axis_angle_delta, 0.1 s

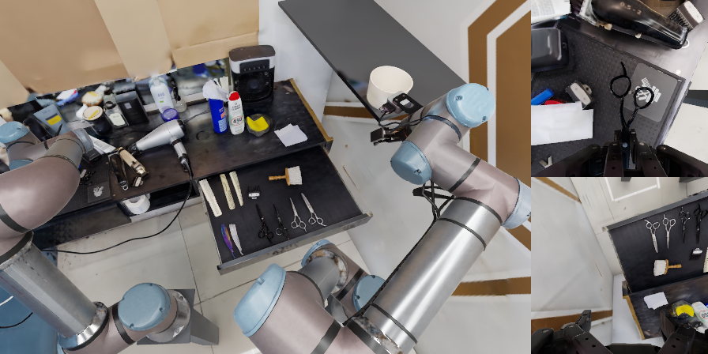R 379 -372 409, 47 1 -88, 0 100 2, 88. L 460 729 65, -2 -2 -100, -74 -68 3, 13. Camera -134 -2 1035, 54 -2 -84, -3 -100 1

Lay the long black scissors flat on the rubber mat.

left position: -0.1 -0.1 -2.5; rotation: -0.26 0.82 -0.51 0.2; gripper: 0.0
